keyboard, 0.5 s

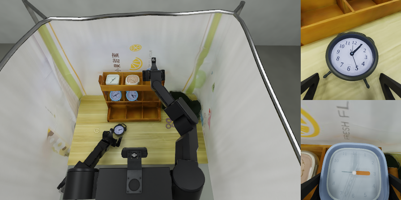R 40 929 752, -5 77 63, 100 1 7, 91. L -230 1327 491, 34 61 72, 90 0 -43, 99. Camera 1355, 2 85 52, 100 -3 0

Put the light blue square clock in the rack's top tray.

R> d1 f16 s3 k2 x41 L> d9 f7 w18
